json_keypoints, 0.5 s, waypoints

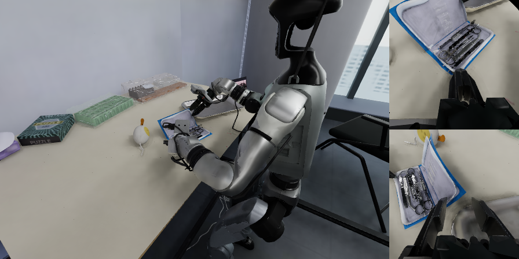R 386 -112 52, 52 54 -66, 72 -69 0, 46. L 302 83 12, 36 -71 -60, -89 -45 1, 0. Camera -26 552 442, 44 -73 -53, -86 -52 0
{"right": {"points": [323.7, -176.1, 132.2, 362.2, -88.7, 52.4, 409.7, -134.3, 52.6]}, "left": {"points": [258.9, 168.7, 83.9, 293.2, 78.6, 11.8, 311.1, 87.7, 11.7]}}

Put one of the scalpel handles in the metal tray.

{"right": {"points": [276.2, -154.2, 142.0, 298.6, -62.0, 61.5, 352.9, -99.3, 60.9]}, "left": {"points": [257.6, 168.2, 82.0, 291.3, 79.4, 8.0, 309.1, 88.7, 7.7]}}
